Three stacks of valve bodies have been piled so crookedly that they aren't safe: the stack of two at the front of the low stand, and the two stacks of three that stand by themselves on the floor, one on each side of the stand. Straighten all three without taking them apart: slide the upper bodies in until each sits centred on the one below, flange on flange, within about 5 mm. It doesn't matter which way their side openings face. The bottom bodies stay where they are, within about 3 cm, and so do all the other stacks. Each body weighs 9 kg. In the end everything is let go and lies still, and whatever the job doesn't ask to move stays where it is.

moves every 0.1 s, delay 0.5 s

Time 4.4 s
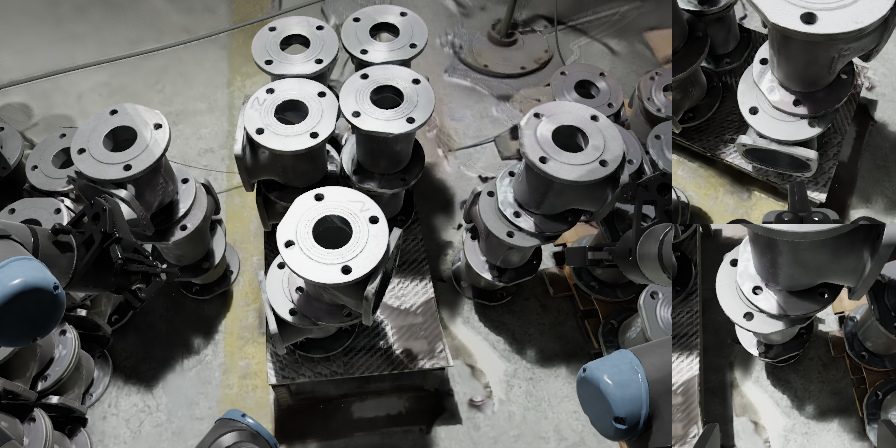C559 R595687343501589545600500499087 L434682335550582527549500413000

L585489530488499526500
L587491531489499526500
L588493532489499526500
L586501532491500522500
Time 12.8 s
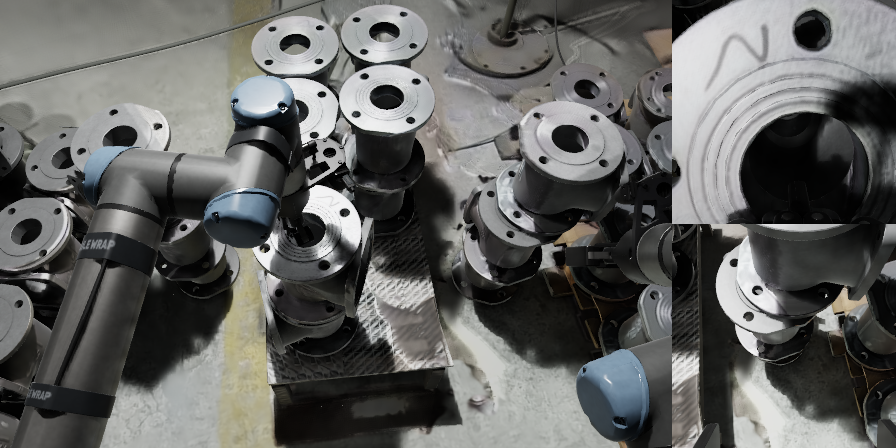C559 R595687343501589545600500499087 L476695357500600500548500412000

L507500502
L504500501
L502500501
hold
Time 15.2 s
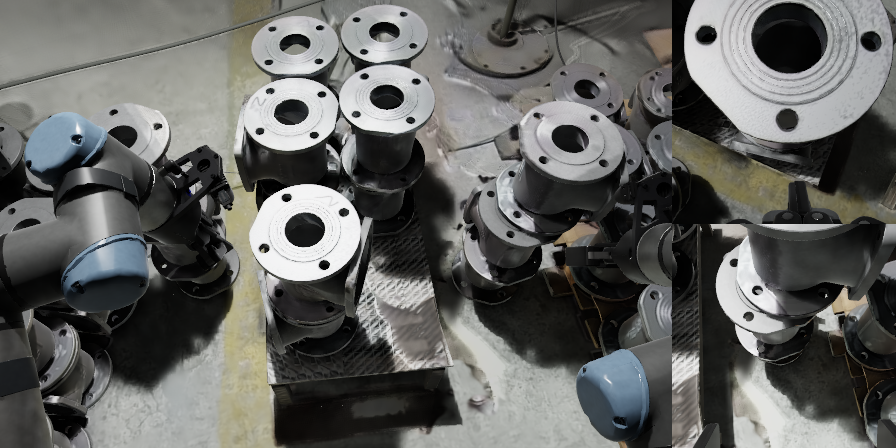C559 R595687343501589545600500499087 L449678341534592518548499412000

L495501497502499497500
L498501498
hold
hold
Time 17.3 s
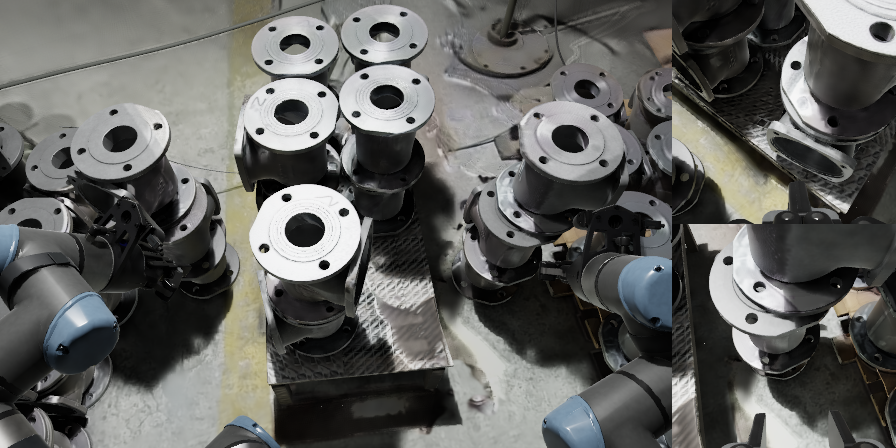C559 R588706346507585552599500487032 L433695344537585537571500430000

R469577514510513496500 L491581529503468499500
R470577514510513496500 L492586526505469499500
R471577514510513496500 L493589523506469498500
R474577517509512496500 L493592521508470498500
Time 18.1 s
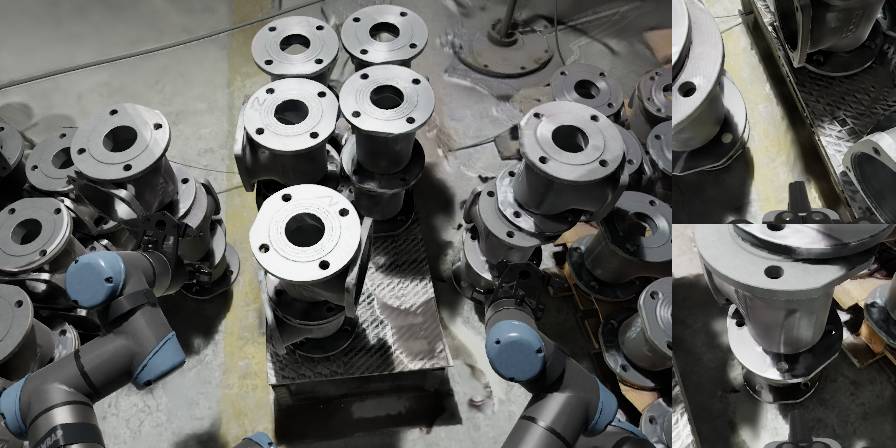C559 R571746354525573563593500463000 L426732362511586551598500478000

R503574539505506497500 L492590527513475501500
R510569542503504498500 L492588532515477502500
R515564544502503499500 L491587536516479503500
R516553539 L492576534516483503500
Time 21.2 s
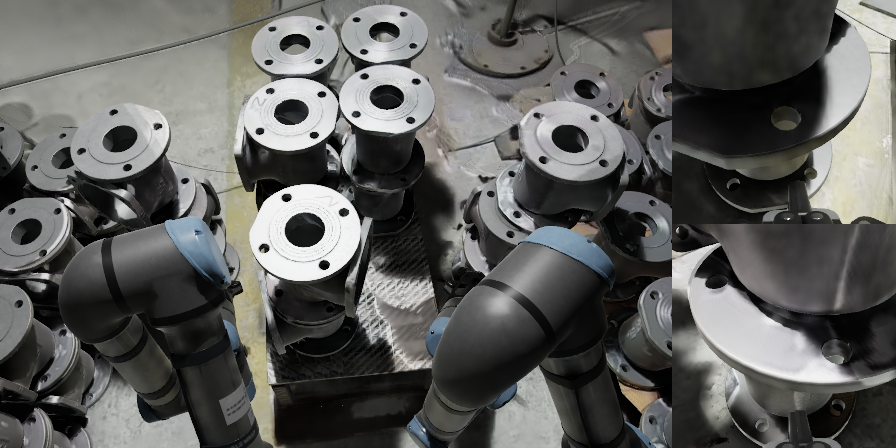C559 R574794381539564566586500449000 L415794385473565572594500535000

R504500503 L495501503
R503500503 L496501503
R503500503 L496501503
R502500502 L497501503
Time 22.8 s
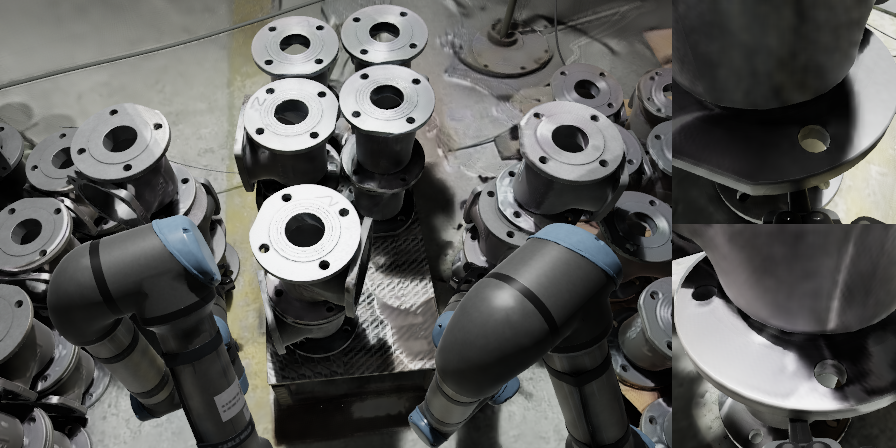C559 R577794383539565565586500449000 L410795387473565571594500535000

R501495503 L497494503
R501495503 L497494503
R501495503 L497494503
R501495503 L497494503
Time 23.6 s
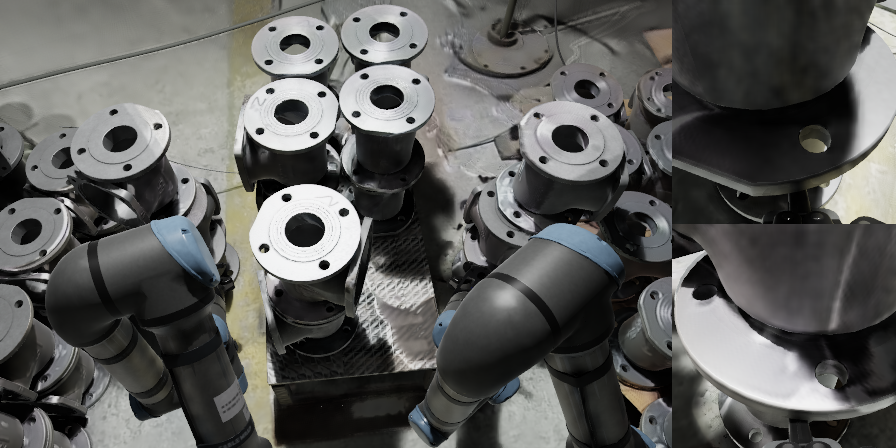C559 R577794383539565565586499449000 L410795387474566571594500534000

R501495503 L497494503
R501495503 L497494503
R501495503 L497494503
R501495503 L497494503
R501495503 L497494503
R500495503 L496494503
R500495504 L495494503
R499495504 L495494502
R499494505 L494494502
R498494505 L494494502
R500500500500500500500 L500500500500500500500
hold
R504501496
R507501493
R511502489
R510502490
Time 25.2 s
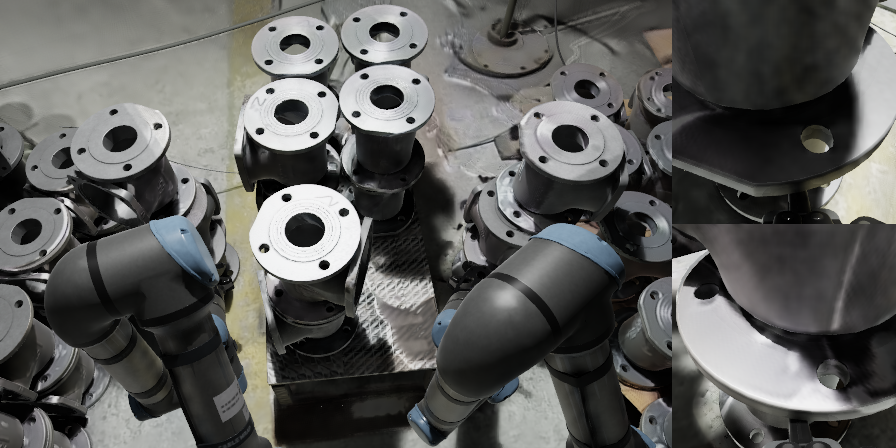C559 R576794383539565565586499449000 L410795387474566571594500534000

R507502493
R504501495
R503501497
R502501498
R501500499
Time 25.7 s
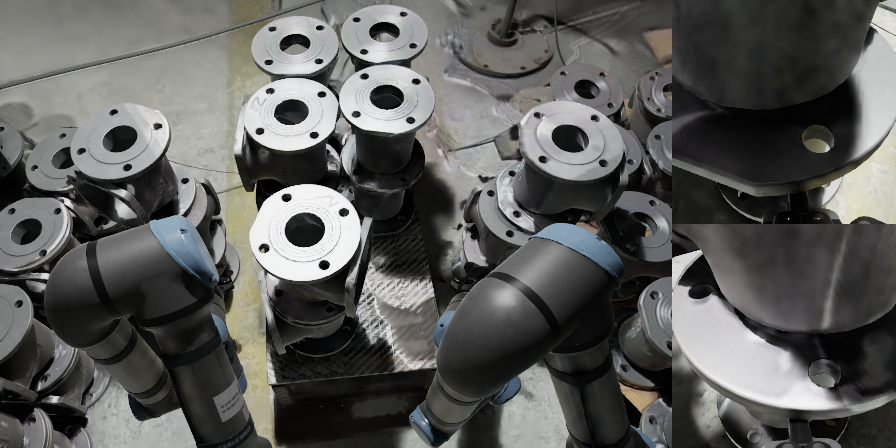C559 R578794382539565565586499449000 L410795387474566571594500534000

hold
hold
hold
R497499502501501500500 L502499499501500500500
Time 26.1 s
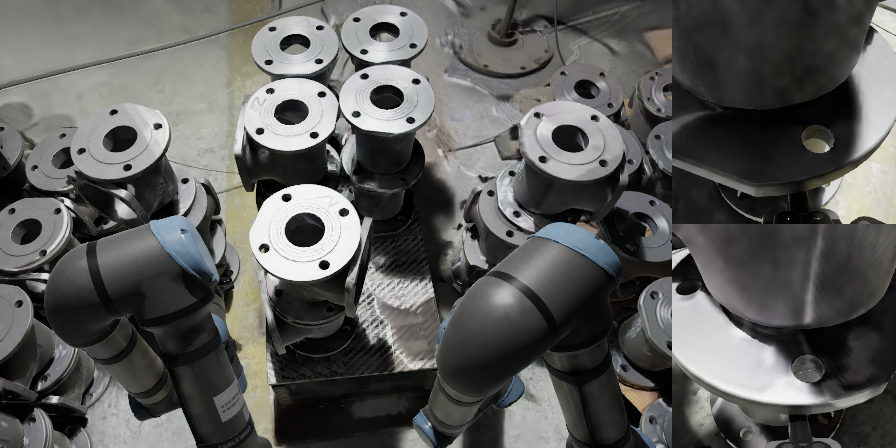C559 R579794381539565565586499449000 L410795387474566571594500534000

R494499503502503500500 L505499498502500501500
R489498506502505500500 L510498500
R485497509502506500500 L514497502
R483496510501507500500 L517497504
R482496510501508500500 L519497506
R483496510500508500500 L519497508
R484496509500509500500 L519496510
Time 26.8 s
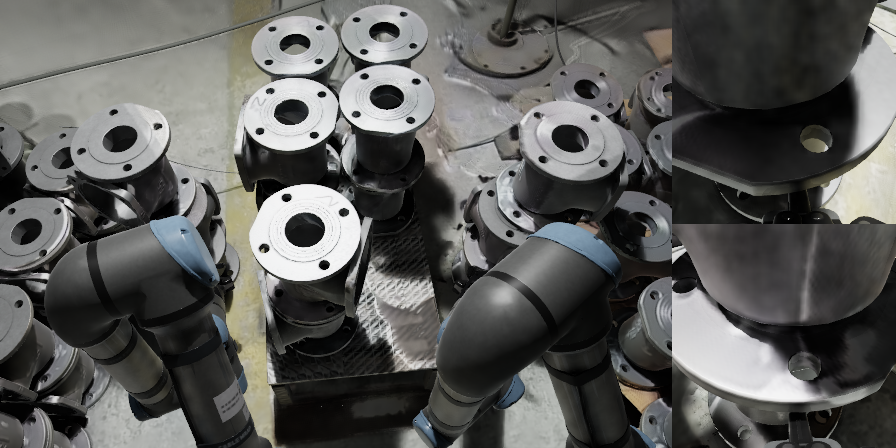C559 R579795381540565565586499448000 L410795387474565571594500534000

R488496507500507500500 L514497508
R489496508501507500500 L509498507
R490496508501507500500 L504498507
R491496510501507500500 L502498505
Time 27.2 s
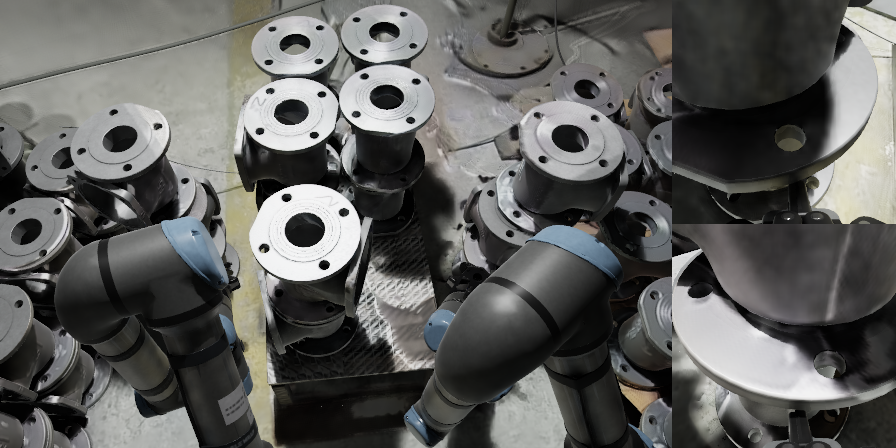C559 R575794383544564563582499443000 L415794388474564572594500534000

R491496510501508500500 L500498504
R494496510500506500500 L499498503
R496497509500505500500 L499498503
R498497508500503500500 L499497503
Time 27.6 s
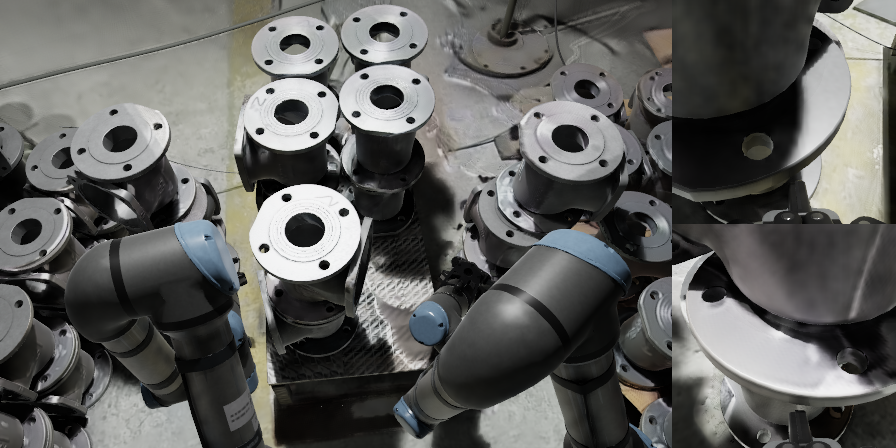C559 R572794384547565560579499438000 L417793390474564572594500534000

R500497506 L499497503
R500496505 L498496504
R500496504 L498495504
R500496504 L498495504
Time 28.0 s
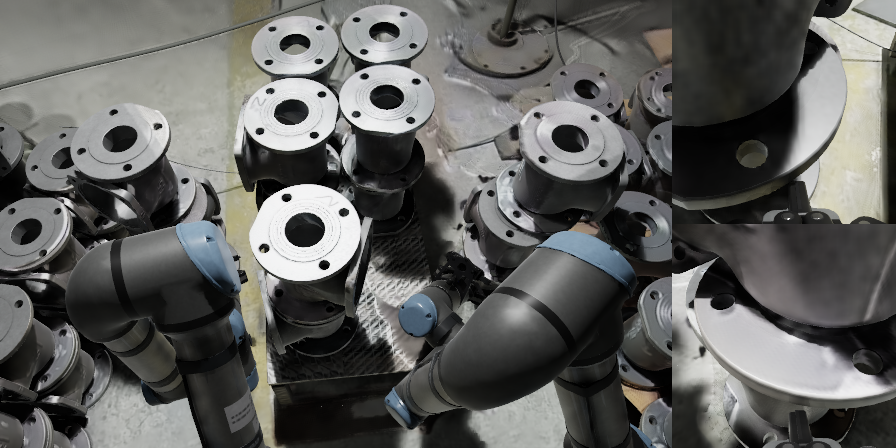C559 R570793386551564557575499434000 L418792391474565572594500534000

R500495504 L499495505
R500495504 L499495505
R499495505 L499495506
R499495506 L499495506
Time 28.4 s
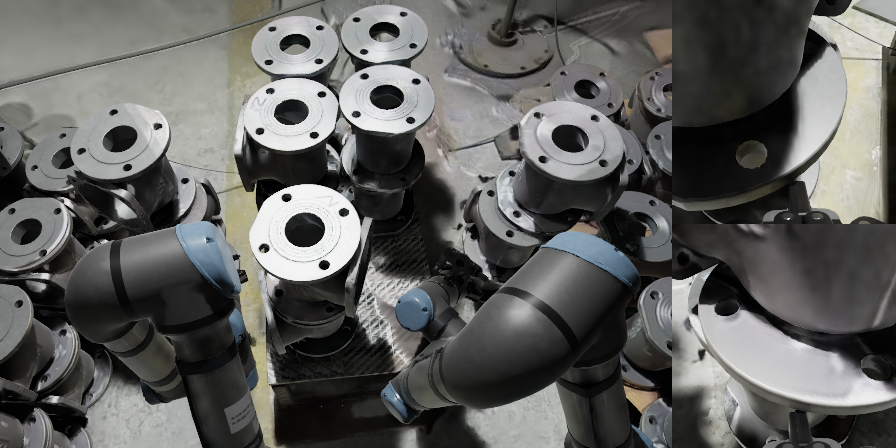C559 R570793388552564556574499432000 L418793391474565571594500534000

R499495506 L499495506
R499495507 L499495506
R499495507 L499495506
R499495507 L499495507
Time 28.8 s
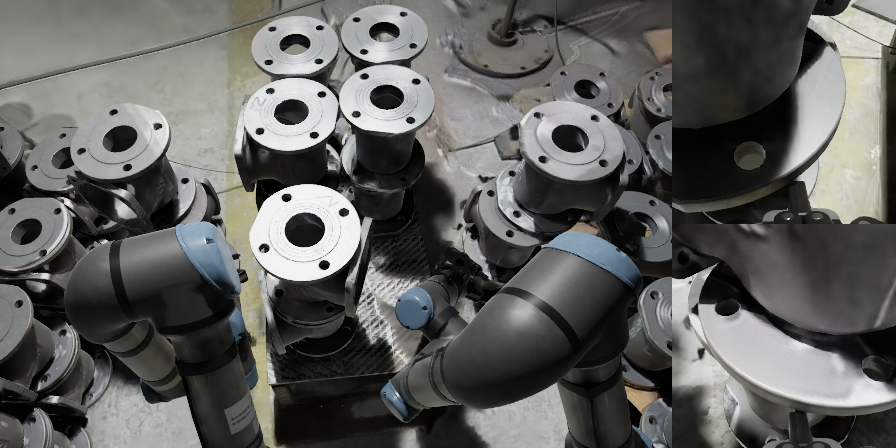C559 R570793388552565555574498432000 L418793392474566571594500534000

R500500500500500500500 L500500500500500500500
L500500500
R502500495 L497500495
R502500495 L495500491
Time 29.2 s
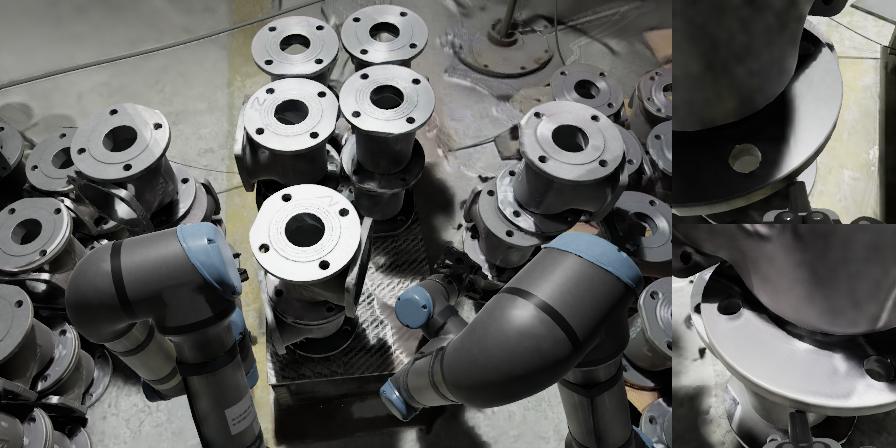C559 R570792388552565555574498433000 L418793392474566571594500534000

R502500495 L495500491
R500499497 L496500493
L497501495
L498501497
L499501498
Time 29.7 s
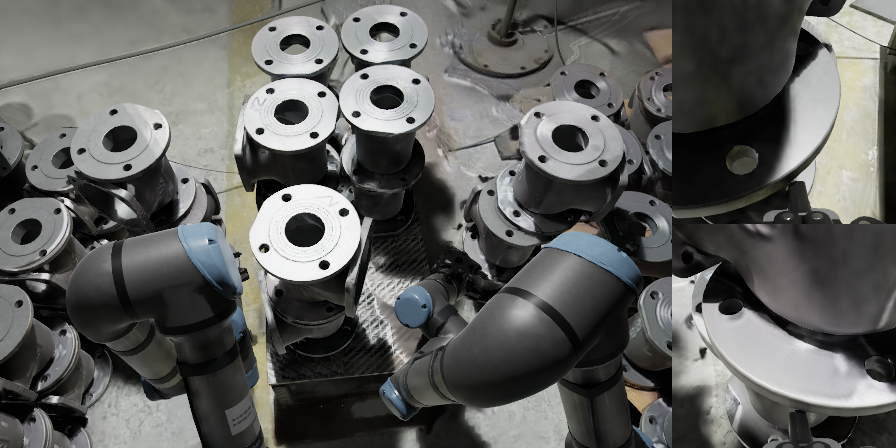C559 R570793388552565555574498433000 L418793392474566571594500534000

hold
hold
hold
hold
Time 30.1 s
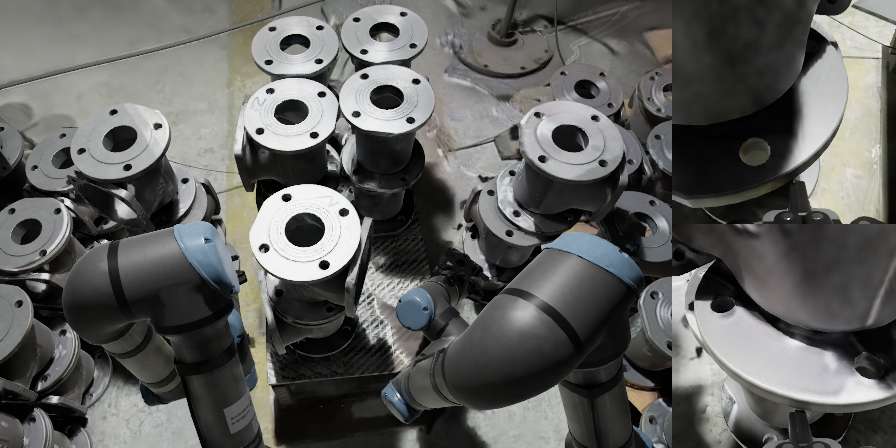C559 R570792387552565555574498433000 L418792391474566571594500534000

R500501502501500500500 L501502500
R501501503502501500500 L501503500502499500500
R501500503 L499502502
R502499503 L498502503
R502498503 L498500504
R502497503 L498499504
R501497503 L498498504
R501497504 L498497503
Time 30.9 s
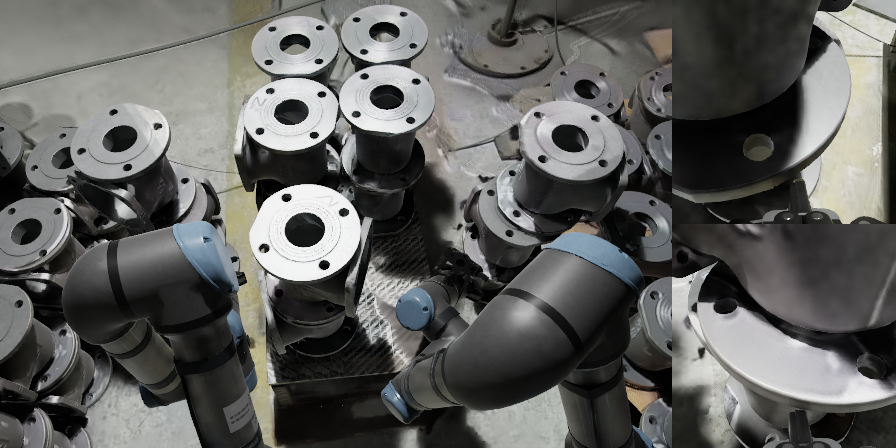C559 R570792387552565556574499432000 L417793390474565571594500534000

R501497504 L498496503
R500497504 L498496503
R500497505 L498495503
R500500500500500500500 L500500500
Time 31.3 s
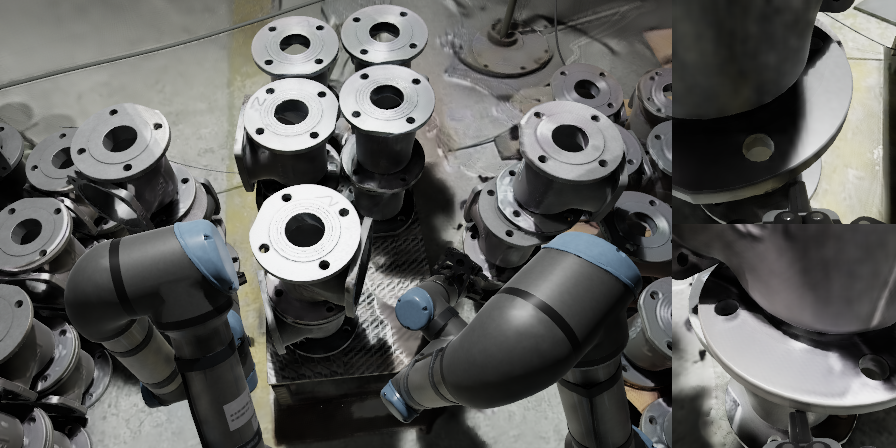C559 R570792388552565556573500432000 L417793391474564572594500535000

hold
hold
hold
hold
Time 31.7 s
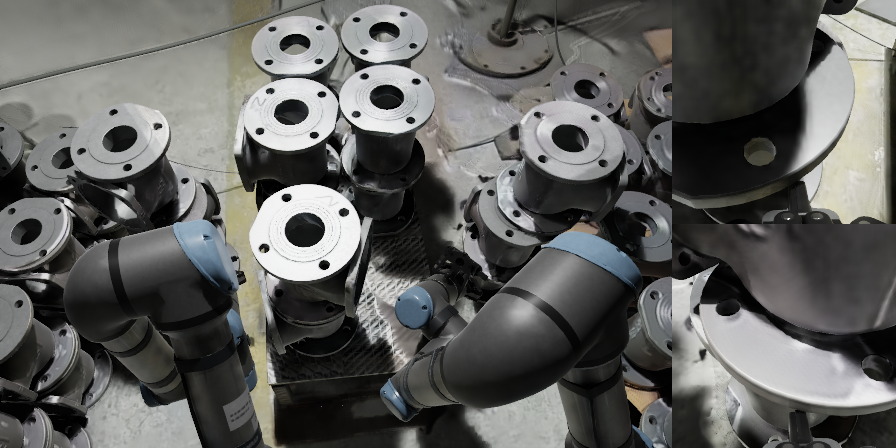C559 R570792388552565555573499432000 L417793391474565572594500535000

hold
hold
hold
hold
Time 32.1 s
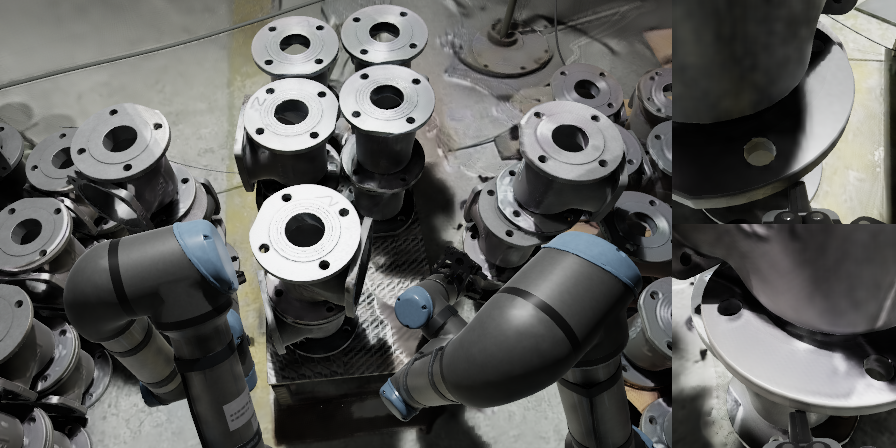C559 R570792388552565556573499432000 L417793391474564572594500535000

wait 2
R498500500
R497500499500499500500
R496500498501498501500 L500499500499501500500
R496500498500497501500
R497500499499495502500
R497500499497494503500
R497500500496493503500
R498500500496493503500
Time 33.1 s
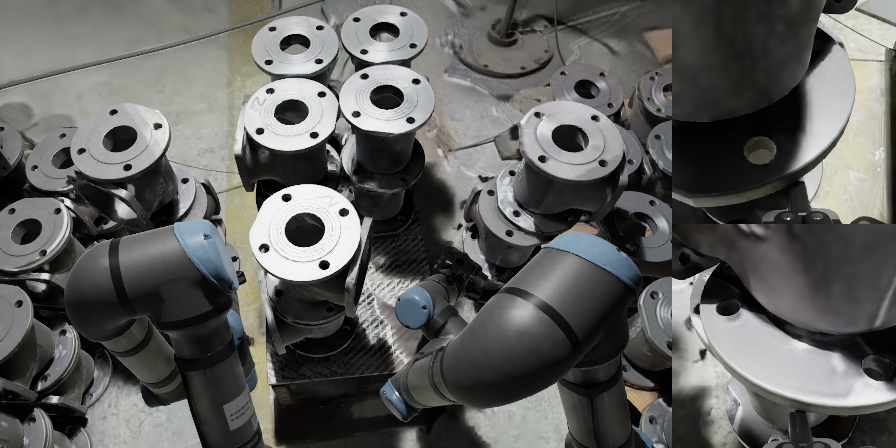C559 R570792388552565556574500432000 L417793391474564572594500535000

R498500501496493503500
R498500501496493503500
R498500501496492503500
R498500501496492503500
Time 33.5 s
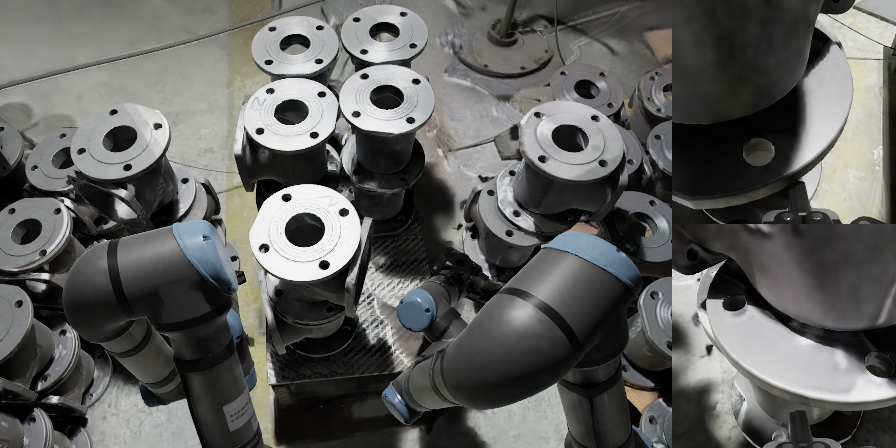C559 R569792388549566557576500435000 L417793391474565571594500534000

R498500500496492503500
R499500501497494503500
R500500501497496502500 L500499501
R502500502498497501500 L499498501
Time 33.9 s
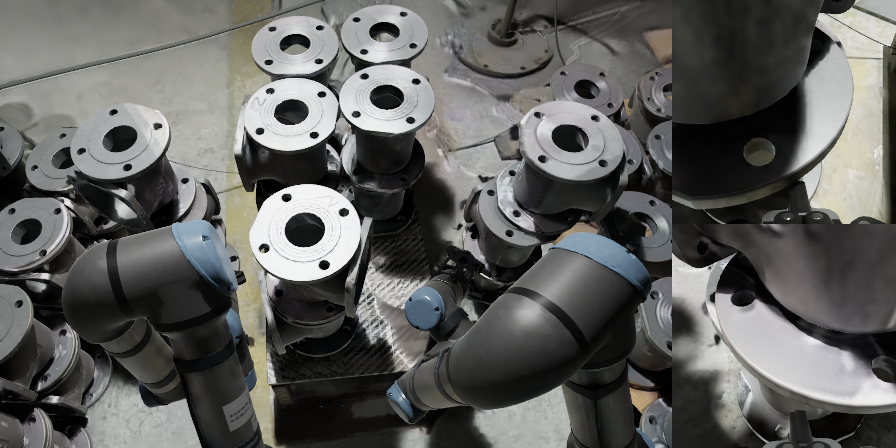C559 R568792388544569557579500439000 L417793391474565571594500534000

R502500501 L499498501
R502500502 L499498502
R501499502 L499497503
R500498503 L499496503
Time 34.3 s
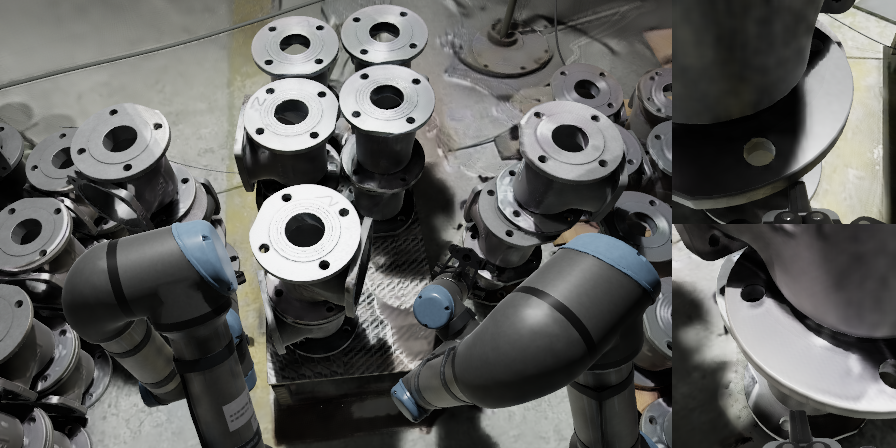C559 R568792388539572558583500444000 L417793391474565571594500534000

R500497503 L498495504
R500497503 L498494504
R501496503 L498494505
R501496503 L498494504
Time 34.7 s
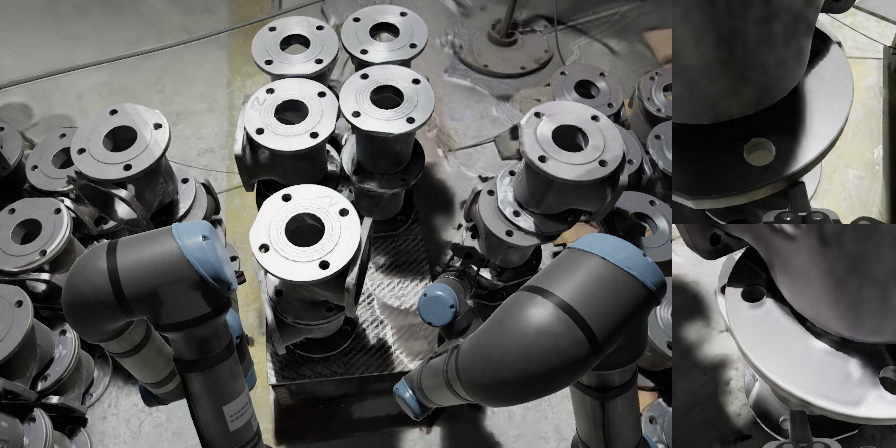C559 R569792388537573557584500446000 L417793391474565571594500534000

R501497503 L498494504
R501497503 L498494504
R501497503 L498494504
R501497503 L498494504
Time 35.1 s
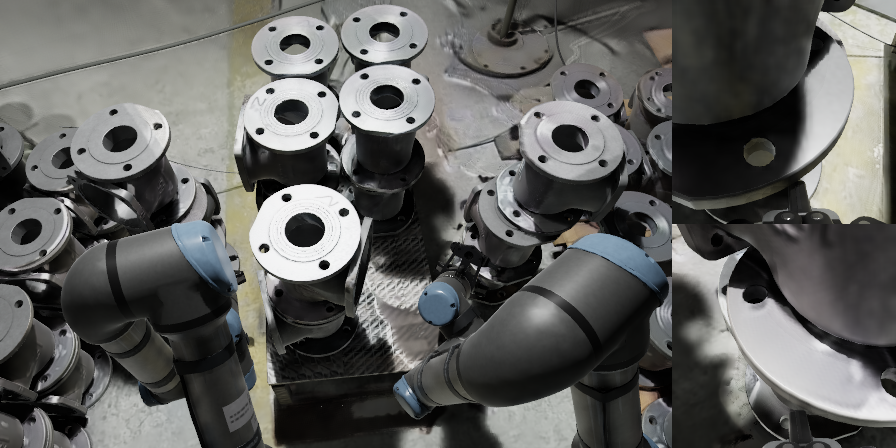C559 R569792388537573557584499446000 L417793391474566571594500534000

R501497503 L498494504
R502497502 L498494504
R502497502 L498494504
R502497502 L498494504
R502497502 L498494504
R502497502 L498494504
R502497502 L498494504
R502497502 L498494504
R502497503 L499494505
R501497504 L499494506
R501497504 L499493506
R501496505 L499493506
R501496505 L500493506
R502497505 L500494506
R502497505 L500494507
R502497506 L500494507
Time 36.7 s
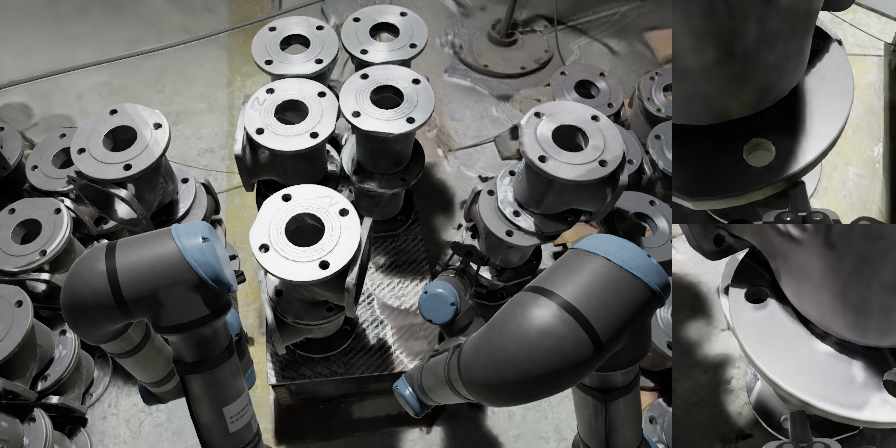C559 R568792389537574557584499446000 L417793391475566570594500534000

R500500500500500500500 L500500500500500500500
hold
R500500499 L500500499
R501500494 L498500495
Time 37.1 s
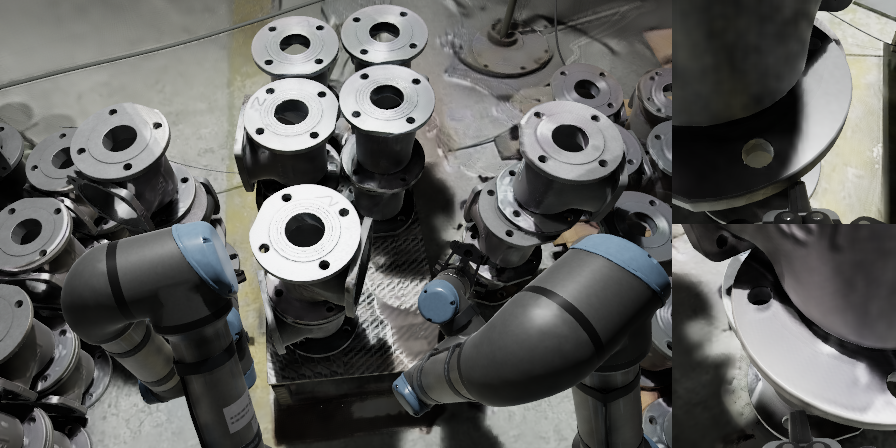C559 R568792389537574557585499447000 L417793392475566570594500534000

R501500494 L495499491
R501500494 L493499487
R500500496 L494499489
L495500491
L498500495
L499501497
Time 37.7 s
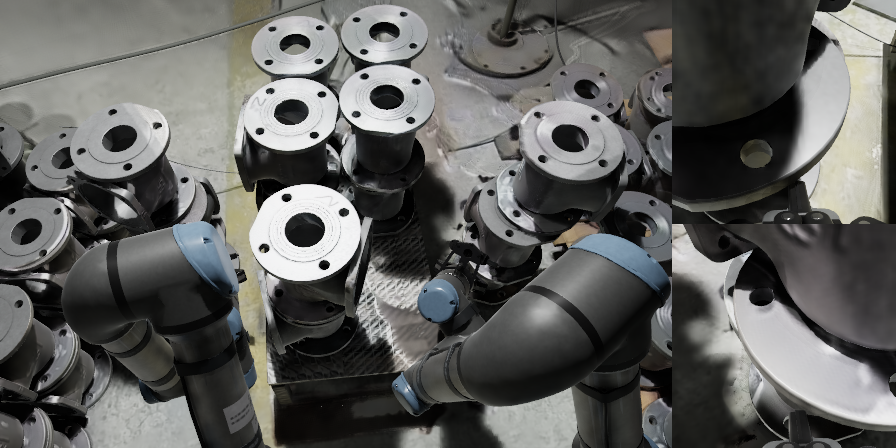C559 R568792389537574557584499447000 L417793392475566570594500534000

hold
hold
hold
hold
